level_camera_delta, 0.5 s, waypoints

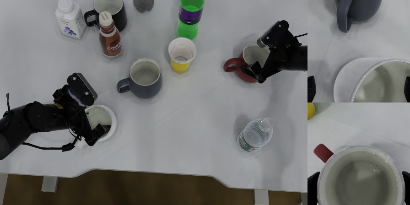R 269 819 438, -47 78 42, 69 3 72, 87. L -147 815 285, 44 83 35, 63 -1 -78, 100. Camera 891, 0 93 36, 100 0 0

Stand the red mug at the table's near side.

R470464475499536499459 L492491524500501500500
